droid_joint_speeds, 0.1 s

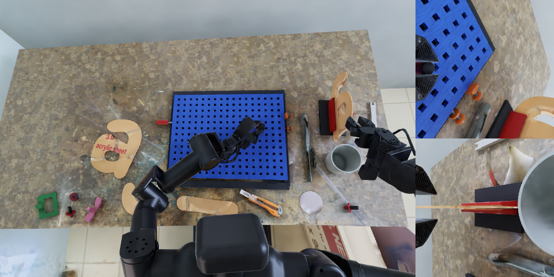R joints 77 -81 -87 -115 69 -46 29, 474 -474 215, 71 -5 -70, 7 100 0, 30. L joints -41 17 -53 -102 52 51 20, 514 -144 74, 57 -60 -56, -72 -69 1, 15. Camera 145 -14 1127, 28 9 -95, 1 -100 -9

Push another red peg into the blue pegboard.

[0.00, 0.00, 0.00, 0.00, 0.00, 0.00, 0.00, 0.71, -0.10, 0.06, -0.14, 0.05, 0.12, -0.10, 0.07, 1.00]
